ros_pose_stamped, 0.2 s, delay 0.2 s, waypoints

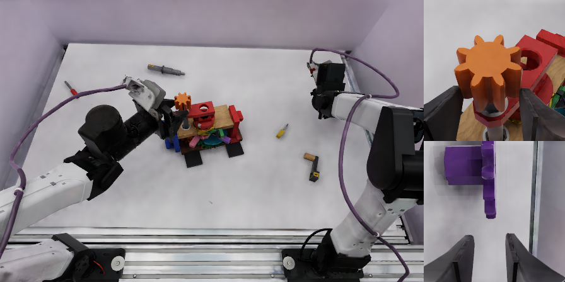R 451 -432 63, 52 -57 -63, 1 -74 68, 22. L 345 70 209, 74 -67 -5, -67 -74 0, 40. Camera -2 3 704, 46 -3 -89, 0 -100 3
right_pose: {position: {x: 0.4509, y: -0.4320, z: 0.0629}, orientation: {x: 0.897, y: 0.102, z: 0.251, w: 0.348}}
right_gripper: {position: 0.0223}
left_pose: {position: {x: 0.3452, y: 0.0696, z: 0.2093}, orientation: {x: 0.676, y: -0.257, z: 0.645, w: 0.248}}
left_gripper: {position: 0.0402}

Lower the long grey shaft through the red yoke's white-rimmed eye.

right_pose: {position: {x: 0.4511, y: -0.4314, z: 0.0623}, orientation: {x: 0.897, y: 0.105, z: 0.252, w: 0.349}}
right_gripper: {position: 0.0222}
left_pose: {position: {x: 0.3446, y: 0.0693, z: 0.1927}, orientation: {x: 0.687, y: -0.262, z: 0.633, w: 0.240}}
left_gripper: {position: 0.0000}
